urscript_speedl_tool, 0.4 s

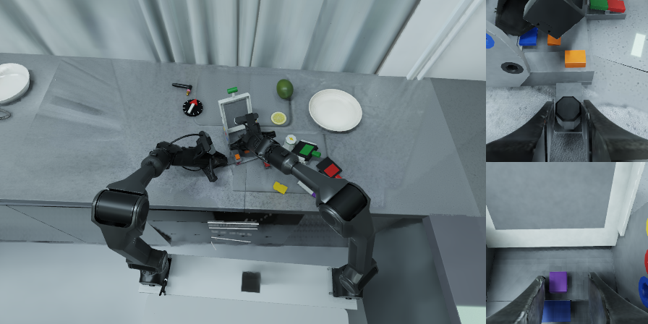R 19 832 538, -25 72 65, 93 0 36, 31. L -61 844 454, 72 64 28, 35 1 -93, 18. Camera 873, 1 88 47, 100 -1 0

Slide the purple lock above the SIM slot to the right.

speedl(in_tool([-0.019, -0.016, -0.019, 0.01, 0.01, -0.01]), a=5) # right
rq_move(155) # right
speedl(in_tool([0.002, 0.001, 0.000, 0.00, 0.00, 0.00]), a=5) # left
rq_move(255) # left
